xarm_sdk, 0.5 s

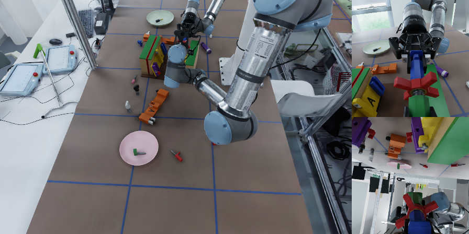R 369 -6 259, 16 97 -18, -99 14 -8, 26. L 384 85 242, -8 -83 -55, -99 14 -8, 31. Camera 377 1112 1026, 3 -58 -82, -100 -4 0
right.set_servo_cartesian([368.6, -6.1, 258.7, -155.1, 78.5, -73.7])
right.set_gripper_position(256)
left.set_servo_cartesian([383.6, 84.9, 242.5, -171.9, -56.0, -104.9])
left.set_gripper_position(301)

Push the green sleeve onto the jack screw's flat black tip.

right.set_servo_cartesian([370.2, 2.0, 257.2, -155.2, 78.4, -73.8])
right.set_gripper_position(0)
left.set_servo_cartesian([383.6, 85.0, 242.3, -171.9, -56.0, -104.9])
left.set_gripper_position(3)
